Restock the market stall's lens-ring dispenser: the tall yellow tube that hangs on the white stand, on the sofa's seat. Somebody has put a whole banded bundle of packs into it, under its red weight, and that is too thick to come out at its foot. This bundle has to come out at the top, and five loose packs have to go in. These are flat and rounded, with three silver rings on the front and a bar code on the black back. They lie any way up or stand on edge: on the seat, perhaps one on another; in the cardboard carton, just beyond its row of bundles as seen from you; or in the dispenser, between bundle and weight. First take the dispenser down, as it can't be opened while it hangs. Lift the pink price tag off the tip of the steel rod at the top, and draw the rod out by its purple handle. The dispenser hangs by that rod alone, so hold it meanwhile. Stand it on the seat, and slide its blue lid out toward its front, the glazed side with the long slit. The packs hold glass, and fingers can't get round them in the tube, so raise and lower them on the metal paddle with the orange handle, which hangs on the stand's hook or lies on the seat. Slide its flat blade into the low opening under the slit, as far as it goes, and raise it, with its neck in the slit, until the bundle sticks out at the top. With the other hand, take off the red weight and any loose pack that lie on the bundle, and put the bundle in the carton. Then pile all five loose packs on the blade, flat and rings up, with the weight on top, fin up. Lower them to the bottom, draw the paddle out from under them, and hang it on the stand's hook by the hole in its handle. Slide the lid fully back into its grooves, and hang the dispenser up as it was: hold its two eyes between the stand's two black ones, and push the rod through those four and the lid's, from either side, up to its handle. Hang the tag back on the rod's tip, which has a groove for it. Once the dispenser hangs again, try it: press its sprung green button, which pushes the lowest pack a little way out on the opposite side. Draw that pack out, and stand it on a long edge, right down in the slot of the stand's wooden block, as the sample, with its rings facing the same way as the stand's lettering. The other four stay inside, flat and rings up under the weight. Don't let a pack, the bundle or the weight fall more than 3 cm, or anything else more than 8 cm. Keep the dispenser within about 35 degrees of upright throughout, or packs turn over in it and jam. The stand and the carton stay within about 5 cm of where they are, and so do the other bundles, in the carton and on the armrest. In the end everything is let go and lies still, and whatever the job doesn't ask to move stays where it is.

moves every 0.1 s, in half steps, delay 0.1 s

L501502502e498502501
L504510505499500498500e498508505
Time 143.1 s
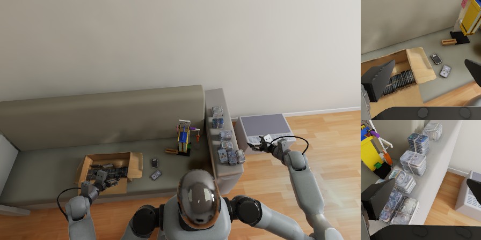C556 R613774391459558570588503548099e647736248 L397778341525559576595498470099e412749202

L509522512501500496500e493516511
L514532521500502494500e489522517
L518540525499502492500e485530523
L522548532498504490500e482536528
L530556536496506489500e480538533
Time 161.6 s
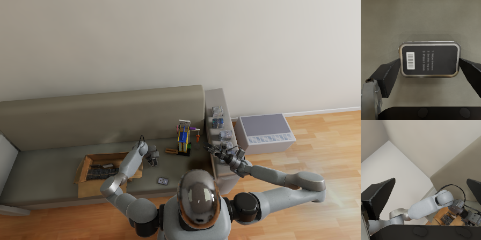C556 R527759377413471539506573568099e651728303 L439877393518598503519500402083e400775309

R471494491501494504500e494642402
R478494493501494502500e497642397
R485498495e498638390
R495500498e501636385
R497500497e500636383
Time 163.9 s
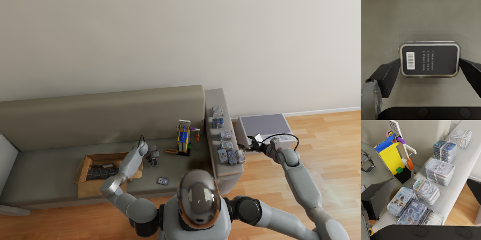C556 R603775391451556566583508555099e649732253 L439877393518598503519500402083e400775309

R577494502500518489500e487524477
R530494502501508497500e495510491
R507496502
hold
hold
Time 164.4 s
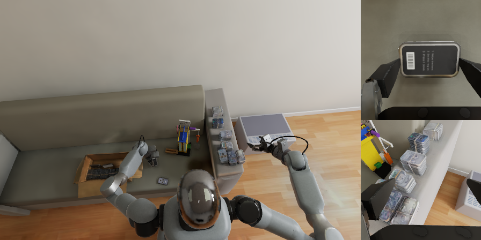C556 R613774391459559570587503549099e647736248 L439877393518598503519500402083e400775309

hold
R500498500e499502498
R496502499499500504500e497508499
R489508500499502509500e497514499
R483514500498502513500e496522499
R475516501498500518500e494528500
R467518502498500524500e493534505
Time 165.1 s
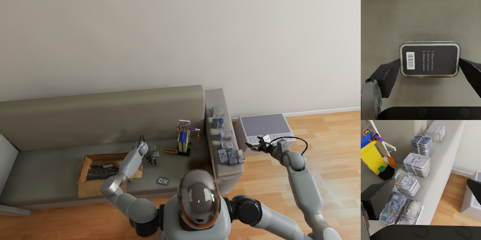C556 R609775392454555570587511548099e646740249 L439877393518598503519500402083e400775309

R459520504499500526500e491542505
R451522507498498529500e491546510
R440518509497498533500e490550514
R431516510498496535500e488554519
R420514514498494537500e485558524
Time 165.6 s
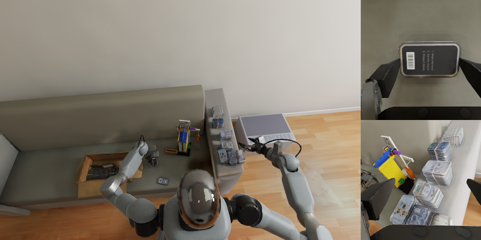C556 R595779393440541568580535549099e644752252 L439877393518598503519500402083e400775309

R410508516497492539500e484560533
R399504515497490539500e485560540
R391496516497488539500e483560547
R382490515495484540500e482558556
R376482515495482540500e480556563
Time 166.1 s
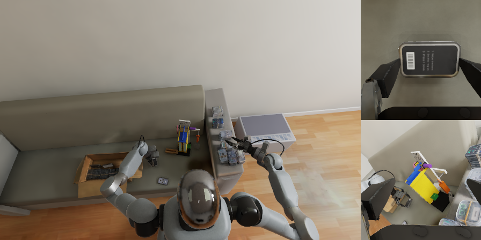C556 R568778397422518560556562555099e639766263 L439877393518598503519500402083e400775309

R370476511497480537500e478550568
R366470506496478536500e478546574
R366464500495476532500e477538578
R366462494493474528500e477532583
R367460487494472525500e476526585
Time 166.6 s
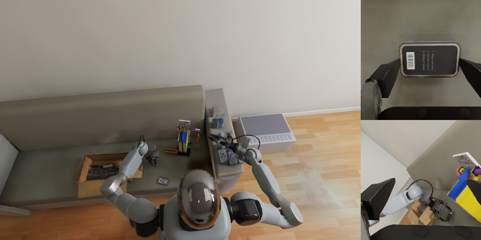C556 R535769398410493543522577559099e634777281 L439877393518598503519500402083e400775309

R372462481496472523500e476518587
R376462475494472519500e478510587
R385466470495472515500e478502585
R392470467496472512500e478498580
R402474465495474508500e479492578
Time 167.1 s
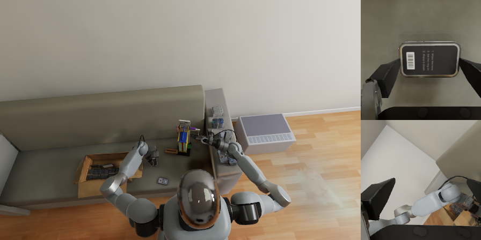C556 R504759392404479520494582557099e628780302 L439877393518598503519500402083e400775309

R412480464494476506500e481488571
R423486464495478504500e483484564
R432490465496480501500e484482557
R442492470497484499500e486482550
R454496474497488499500e489484540
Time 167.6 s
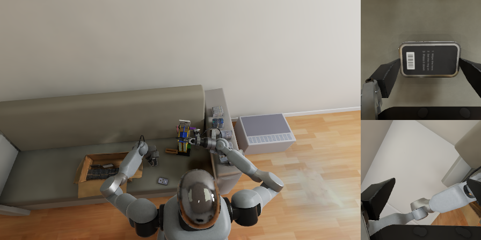C556 R485754383403476503481584552099e624776317 L439877393518598503519500402083e400775309

R465500481497490499500e490486531
R476502485499492498500e492490524
R485502493e495492515
R494502496e498496507
hold
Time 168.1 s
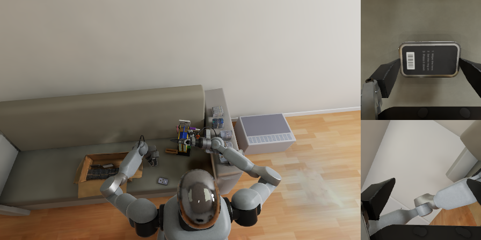C556 R480754380403477498479584550099e623774322 L439877393518598503519500402083e399774308

hold
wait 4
R493534492483504500500 L512464487502498482490
R485568482468508501500 L523428475503494463490
R481590466461506499493 L518412474506494457490
R481584466460506502493e505516468 L525414474506494457490
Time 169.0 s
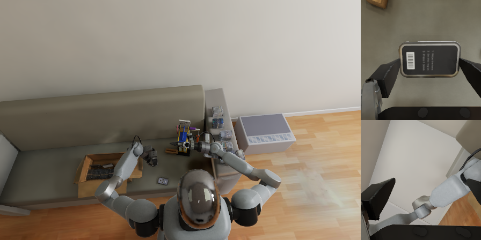C556 R478764377403477507481592535097e623777318 L442864389539592506522497402083e394772300

R480582469462508501492e502516470 L526414471506494457490
R479590467461508499495 L523414470504494458490
R479584467462508501494 L523416470504494458490
R479582467462508501495 L524416472506494457490
R483582470462508501494 L523418468504494458490
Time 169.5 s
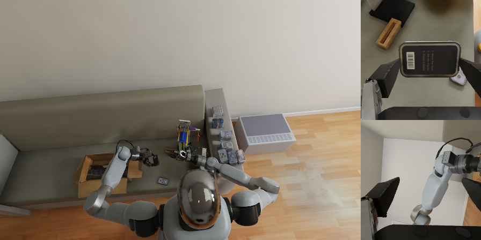C556 R474785371404481522481598503086e622783309 L449841382572568513526491404083e386768286

R482584468462508501495 L521416469504494458490
R481586471461508499494 L521416471504494458490
R480586469461508499500 L521418471504494458490
R489550481477504502500 L523418468504494458490
R494518489494500500500 L521418469504494458490
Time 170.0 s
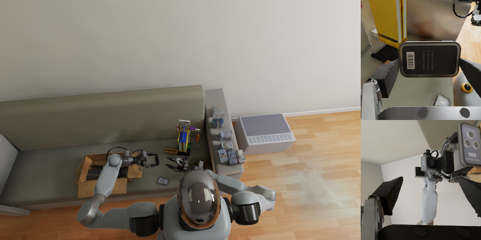C556 R469804365406489533480595475079e619789301 L456818375592534520526484405083e383765274

L521416469504494458490
L523416468504494458490e491482469
L514456480503498478490e493484486
L505496490
hold
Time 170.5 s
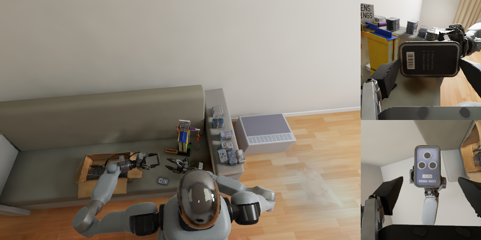C556 R469804365406489533480595475079e618790301 L459803369597509524525480405083e381762268

hold
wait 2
R480498509
R458496519
R451492524498502501500
R455496523
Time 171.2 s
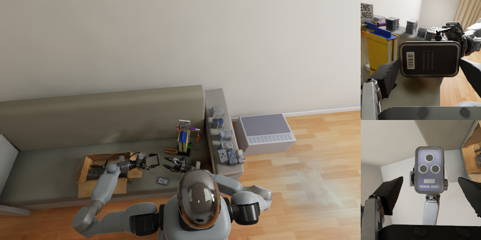C556 R463803368407489534479595475079e613792303 L459803369597509524525480405083e381762268

R463498516
R471500513
R485504505
R496504501
R500506500500500500460
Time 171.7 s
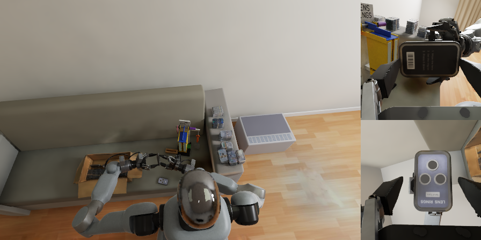C556 R457802370407489534479594474079e607795305 L459803369597509524525480405083e381762268

R500504500500500500460
R499502498500498500460
R499500498500498500460
R499500498500500500460
R499500498500500500460
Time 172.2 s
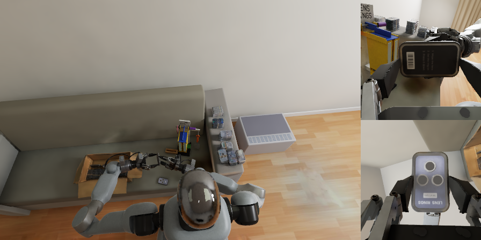C556 R457803370407489534480594474051e607795306 L459803369597509524525480405083e381762268

hold
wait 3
L502500499500500500516
L502500499500500500516
L500500500500500500514
L501500502500500500505
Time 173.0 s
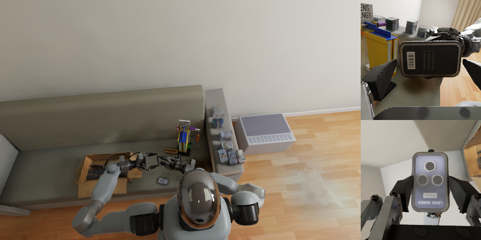C556 R456802370407489534479594474051e608795306 L459803369597509524525480405098e381761268

hold
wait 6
R525510493505496496490 L459498492
R550520484510494492490 L415498484499500504500
R540542488522486479490 L395520498497500522500
R517552488534478471490 L402536510498502535500
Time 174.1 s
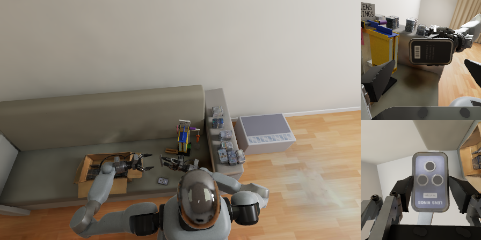C556 R463807367404493527488598482051e612791307 L447805367596515522525481405098e380758268

R511556500540476469490 L409542518498504541494
R511560502539476467490 L409546520497504544494
R511560502537476467490 L412544521497504544491
R511558500537476467490 L409544520497504544494e493476528
R513560500539478467490 L411544519497504544492e494476530
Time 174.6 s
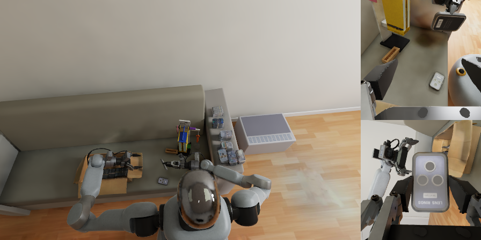C556 R465822366402516506517597519051e615784318 L424818371583553516526488404089e378754273

R511558500540476469490 L409544518497504544494
R510560498537476467490 L413544519497506544491
R508558499537476467490 L416544520497506544494
R507554495538474469490e488462555 L420542519496506542492
R508554497538476469490e486460556 L417544517496504542494
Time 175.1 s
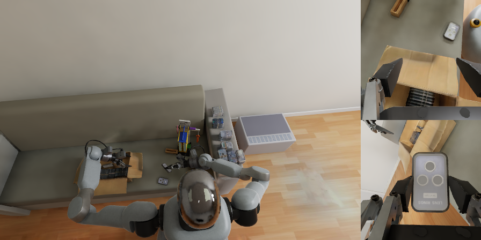C556 R468838365411545496535575557051e613778329 L400831376555583510524496403077e378751281

R510556498540476469490 L418546519496504542492e500484530
R507556491540474469490 L418546519496506542494e501484532
R505554492538474469490 L415544518497506544492
R505552492538474469490e465466551 L417546517497506544494
R508554493537476467490e460462555 L419546517496506542492
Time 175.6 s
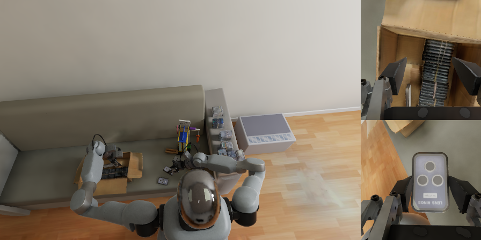C556 R471853365429570499536537586051e606771341 L377843380517598505519502402066e379751289

R508554493539474467490 L421546518496504542494
R509556490539474467490 L416546516497504544492
R507556491538474469490 L418546515496506542494
R503532490520484484490e458470537 L418546515496506542492
R500508494505496496490e476462532 L416548516496504542494e522514543
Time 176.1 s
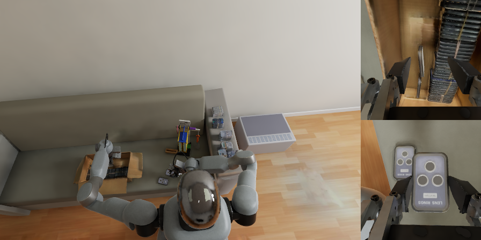C556 R473866363447584510522502598051e596766350 L355855386476597502512506401054e383754297

R506500511 L451530505496502525500e512506528
L482506498498500507500
L494496500
L497498499
hold
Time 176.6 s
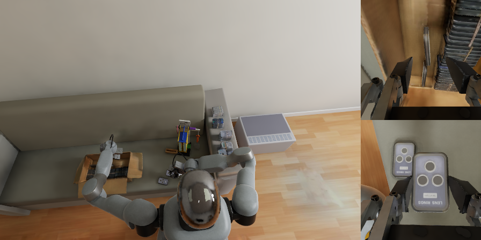C556 R473866364448585512522500598051e594763353 L349859387466594501511505401051e385756302

hold
hold
hold
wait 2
R472516482 L496524501500496500481
R442532464 L492548503498494501481
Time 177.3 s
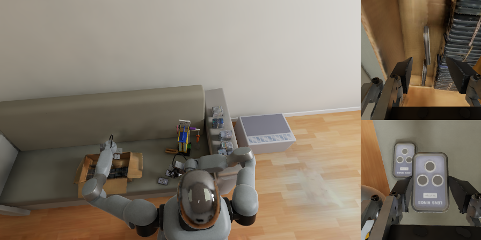C556 R472867364448585513522499598051e591764353 L348860387466594502512506401045e386757303

R428540449498502501490 L491556499497494499482
R433542456e425528500 L488552496497494499491
R454544472e437516502 L482542492498494501500
R473548484 L487534494
R496546499 L487528494
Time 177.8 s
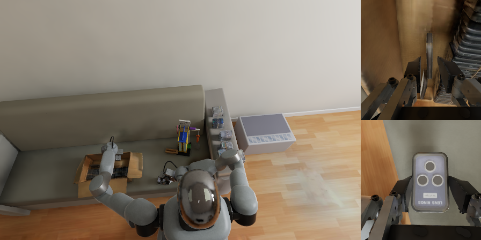C556 R456877355447584512523500597051e577771352 L346871388466594500516506401027e391762308

R501536497 L490528495
R505520502 L494518496
R504508499 L496508495
R501502497498502501522 L499502498498500501474
R499502498498502501522 L502502499498500501474
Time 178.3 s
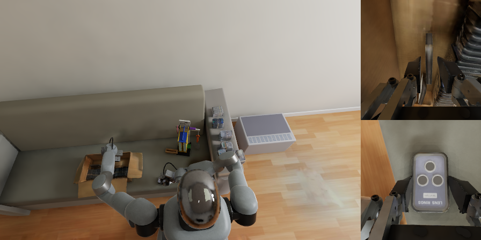C556 R456881354448584512523500597053e575773351 L345875387466594499517505402016e393763310

R500502500500500500519 L502502499500502500485
R503502501500500500506 L500502500500502500492
L500502500498500501492
L499500498498500501492
hold
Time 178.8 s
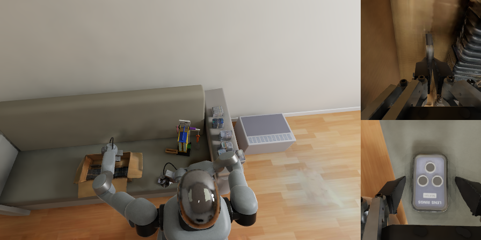C556 R456881354448584512523500597072e576773351 L345875387466594499516505401009e393763310

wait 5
R499464503
R499430503501502502500
R496410523504510516500 L506464498
R500414534506518528500e558478502 L510426498502500499492
R509424548508526533500e569492490 L535398513508496482492
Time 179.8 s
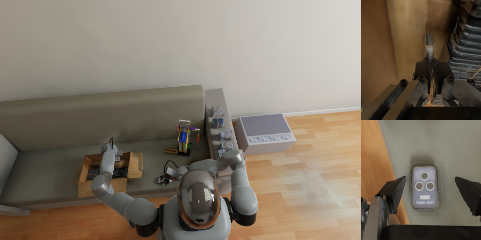C556 R457866359441578519532501595072e583771351 L344868384466594497517504401009e389760306

R507426549509528537500 L564392524515494465492
R509430548507528538500 L569386526520492456492
R508432550508528540500 L574388522520488450492
R507432555508530540505 L582392526521486448492
R510434552507530538505 L586396526521482446492
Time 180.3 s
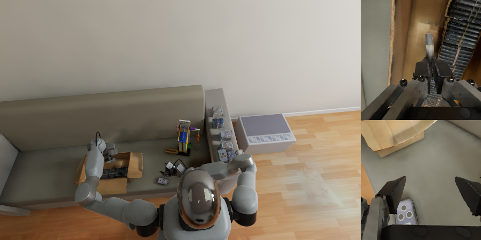C556 R459847374425551543554509584073e597773345 L363841388507599511530508405009e380750294

R508432552508530540505 L597414522519478446492
R508434552508530540500 L604430524519474448492
R507466531503518520500 L618452525516470451492
R503496509499506504500 L622466526513466453492e492494454
L630478525513466453492e492498456
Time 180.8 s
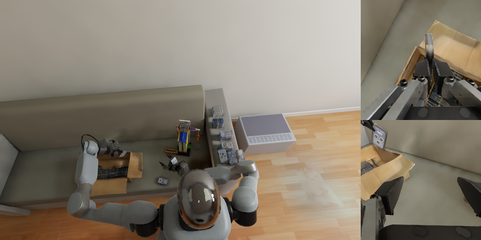C556 R460835384425530560566520573078e600778338 L392824395546582535558502419009e377748282

L627488522510466456492
L631496516503468454492
L630498512500468453492
L616512503489472453492
L609526490478480451492
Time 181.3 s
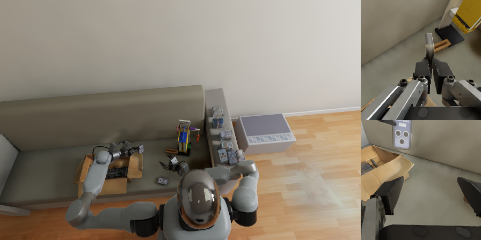C556 R460835384425530560566520572078e600778338 L423824399562558553576472441009e378752275

L590532489472484453492
L574534486468486454492
L565536487468486454492
L565540485468486454492
L535526491480492475492
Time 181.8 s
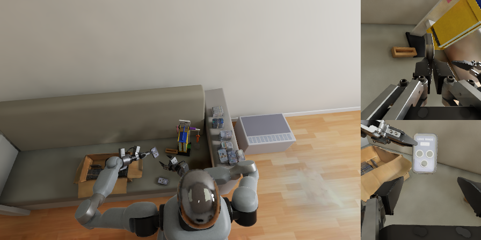C556 R460835384425529560566520572078e600778338 L445833395578541548560428465009e382763277

L506510500494498494492
L495494508
L498494507
L500494506
L500494506
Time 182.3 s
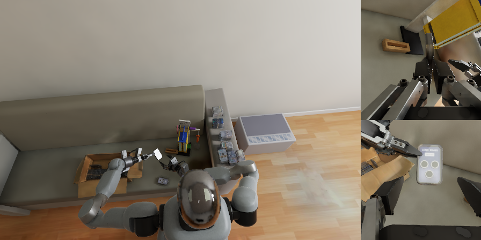C556 R460835384425529560566520572078e600778338 L446835394578541547558425468009e384766277

L499494504
L501496502
hold
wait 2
R483506512
R469514526497500499500
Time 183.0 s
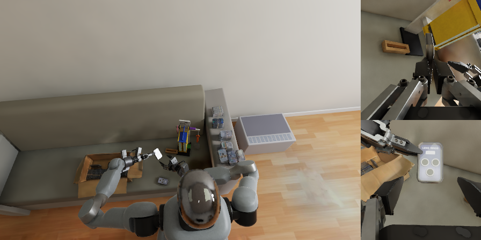C556 R459835385425530560566520572078e598779339 L446834394578541547558425468009e384766277

R465516534496502499500
R469516539
R473514531
R479510525
R490506514
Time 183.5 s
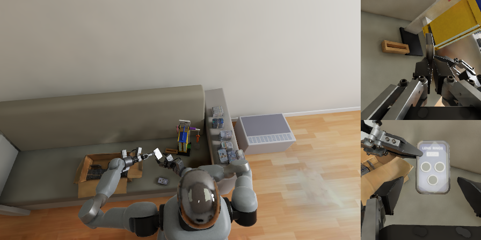C556 R451839391426531560566522572078e591781340 L446834394578540547558425468009e384766277

R498502507
R501500504499500498460
R501498502499500498460
R501496502500500500460
R497496499501500502460
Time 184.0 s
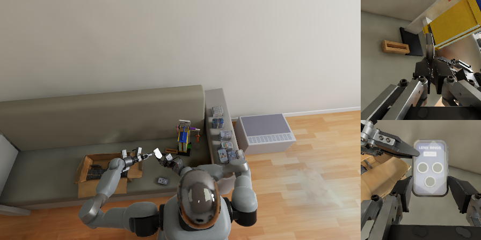C556 R451840392427532560567521571051e590781341 L446834395578541547558425468009e384766277

R497496499501500502460
R497498499500500500460
R497498499
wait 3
L500502500500500500524
L500502500500500500524
L500502500500500500519
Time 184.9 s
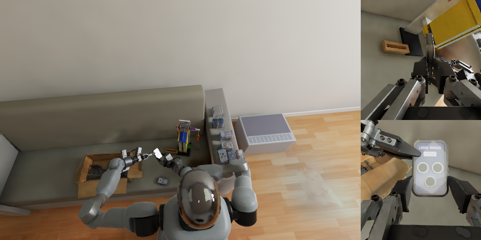C556 R450839391426531560567521571051e590781341 L446834395578540547558425468027e384766277

R506504506 L500500500500500500505
R506504504 L500500500
R506504504
R505504502
R503502503
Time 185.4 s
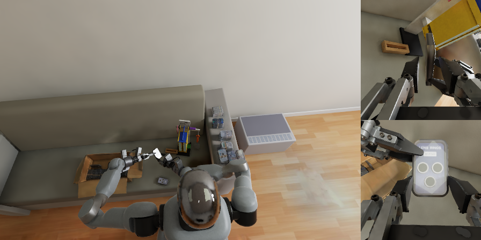C556 R451839392426531560567521571051e589781341 L446834395578540547558425468032e383765277

hold
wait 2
L459492498501490502500
L420484495501480502500
R525528459494482479490 L389498530499458503500
R549556418491464457490 L389514564499442503500
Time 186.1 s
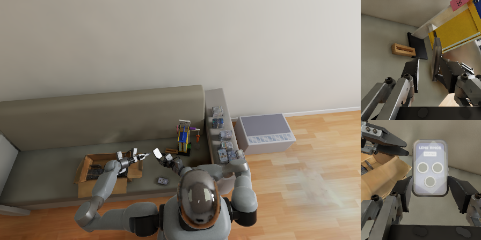C556 R452842389426538555565518574051e591778342 L431833398568541561564426479032e382763272

R557558405491460452490 L392524559499436504500
R549554399490458455490 L387522552500434506500
R550554403490460455490 L392522524498436513500
R553554411492462454490 L398518507498436518500
R548552410491462457490 L410516480496440523500
